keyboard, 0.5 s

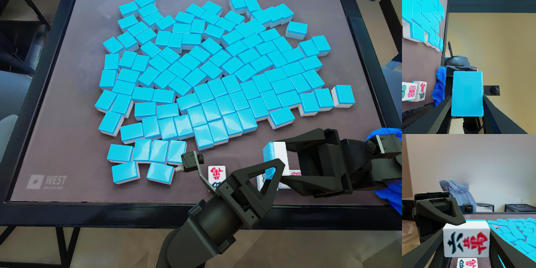R 120 326 87, -97 -26 0, 0 1 100, 50. L 108 330 74, 77 0 64, 0 -100 0, 35. Camera 485, -1 93 37, 100 1 0

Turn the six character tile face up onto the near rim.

R> x9 L> a1 f3 z26
